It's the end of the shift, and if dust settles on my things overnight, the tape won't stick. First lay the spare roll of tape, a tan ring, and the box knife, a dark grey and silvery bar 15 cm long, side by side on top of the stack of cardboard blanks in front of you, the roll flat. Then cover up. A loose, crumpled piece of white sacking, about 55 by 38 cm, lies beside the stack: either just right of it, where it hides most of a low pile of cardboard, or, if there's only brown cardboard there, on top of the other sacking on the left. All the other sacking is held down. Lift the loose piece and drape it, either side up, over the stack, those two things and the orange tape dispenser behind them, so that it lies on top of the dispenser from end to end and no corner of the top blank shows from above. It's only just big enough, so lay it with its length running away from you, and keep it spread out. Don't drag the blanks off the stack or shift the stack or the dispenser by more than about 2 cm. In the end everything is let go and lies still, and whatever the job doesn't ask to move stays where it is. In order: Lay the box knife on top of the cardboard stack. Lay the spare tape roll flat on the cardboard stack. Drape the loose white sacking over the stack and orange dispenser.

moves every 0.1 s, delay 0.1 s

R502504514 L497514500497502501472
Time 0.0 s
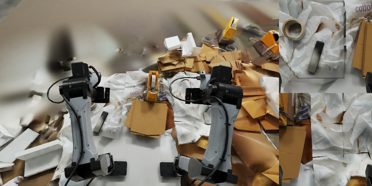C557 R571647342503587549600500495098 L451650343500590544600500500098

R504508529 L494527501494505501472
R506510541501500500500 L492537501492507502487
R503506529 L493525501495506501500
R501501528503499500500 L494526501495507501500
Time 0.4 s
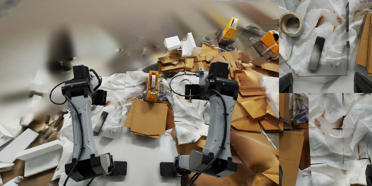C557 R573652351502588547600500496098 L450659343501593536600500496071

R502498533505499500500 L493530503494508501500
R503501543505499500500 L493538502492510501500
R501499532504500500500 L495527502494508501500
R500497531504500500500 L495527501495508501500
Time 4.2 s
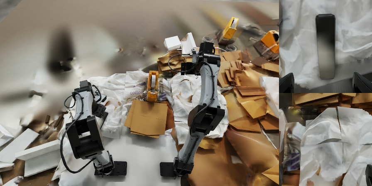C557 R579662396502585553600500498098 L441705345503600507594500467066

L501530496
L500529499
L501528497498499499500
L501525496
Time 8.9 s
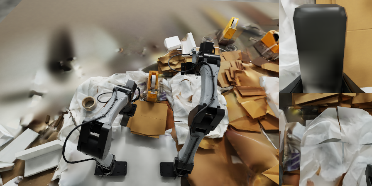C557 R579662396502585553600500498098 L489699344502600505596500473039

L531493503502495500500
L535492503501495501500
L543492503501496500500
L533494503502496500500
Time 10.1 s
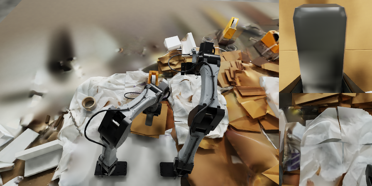C557 R579662396502585553600500498098 L521698344501600505598500479039

L517499501
L514498501
L512498501
L511498501
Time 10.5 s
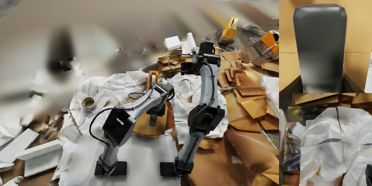C557 R579662396502585553600500498098 L526699344501600505598500480039

L511498501
L512498501
L510498501
L506498501
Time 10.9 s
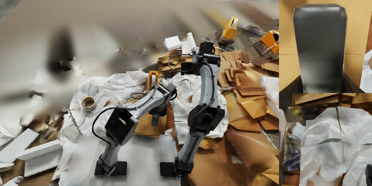C557 R579662396502585553600500498098 L529699344501600505598500481039

L504497501
L503497501
L503497501
L503497501
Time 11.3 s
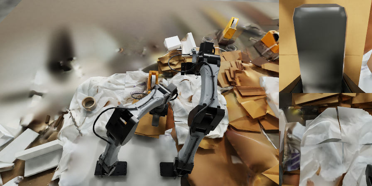C557 R579662396502585553600500498098 L529699344501600506598500481039

L502498501
L501499501
hold
hold
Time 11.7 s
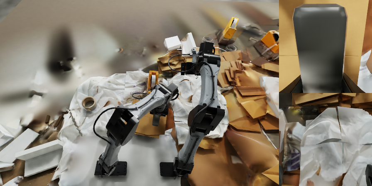C557 R579662396502585553600500498098 L529699345500600507598501480039

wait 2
L502510499
L503519499
L501522497
L497525495498499502500
L497523496
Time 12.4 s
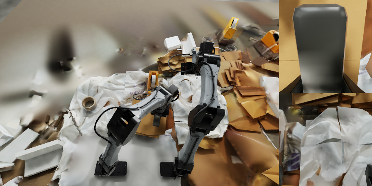C557 R579662396502585553600500498098 L531704345501600507598500480039

L497521496
L497519495
L497515496
L497514496
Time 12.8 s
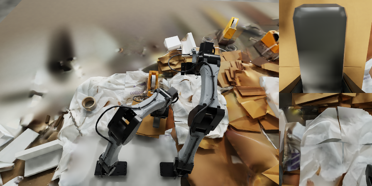C557 R579662396502585553600500498098 L531707345501600507598501480039

L496514497
L496516496
L496516496
L496513496
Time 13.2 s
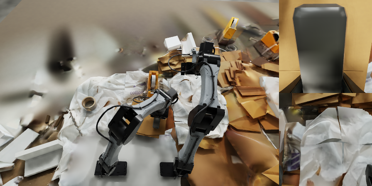C557 R579662396502585553600500498098 L531709345501600507598500480039

L496510496
L496508496499499502523
L496508496499499501523
L496508497499500501514
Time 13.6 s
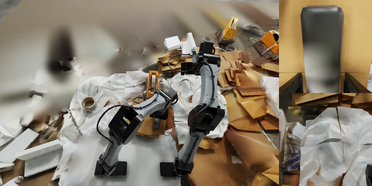C557 R579662396502585553600500498098 L531710344501600507598501480061

L496506497
L498502499
hold
hold
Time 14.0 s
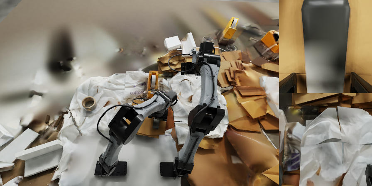C557 R579662396502585553600500498098 L530712344500600506598502480062

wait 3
L499476500
L499452500
L485442507502500498494
L472442515505500495494
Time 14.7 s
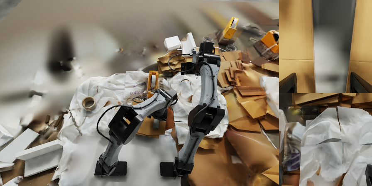C557 R579662396502585553600500498098 L528704342496600503598504480060

L458458513504500496488
L456469514504501495490
L456481508502502497494
L469489503501503498500
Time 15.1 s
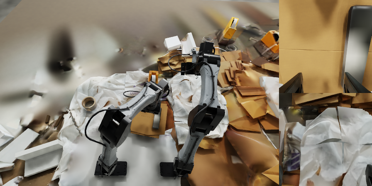C557 R579662396502585553600500498098 L512696347498600505599503483047

L470490502501504498500
L466489503501504498500
L459487507502503497500
L470487506502503497500
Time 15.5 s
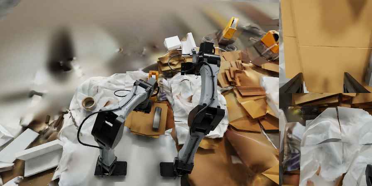C557 R579662396502585553600500498098 L502695348497600504599504483047

L471489505502503497500
L468491505502504497500
L460491507502502497500
L471490506503503497500
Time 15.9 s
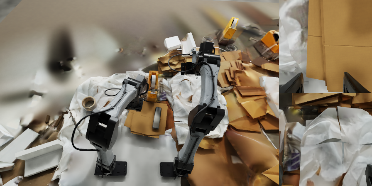C557 R579662396502585553600500498098 L490695350497600503599503484047

L472490507503503497500
L469492508503502497500
L461492510503501497500
L471492507503502498500
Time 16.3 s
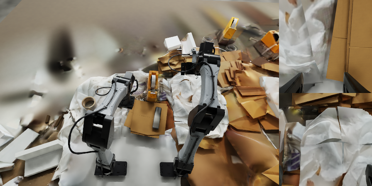C557 R579662396502585553600500498098 L478695353498600503599502486047

L472492508503502498500
L470493510503502498500
L462494513503500497500
L472494511503501498500
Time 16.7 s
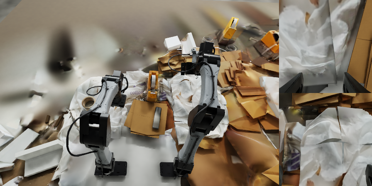C557 R579662396502585553600500498098 L467695355498600503599502488047

L473495514503502498500
L470496517503502498500
L462497520503500498500
L472496516502501498500
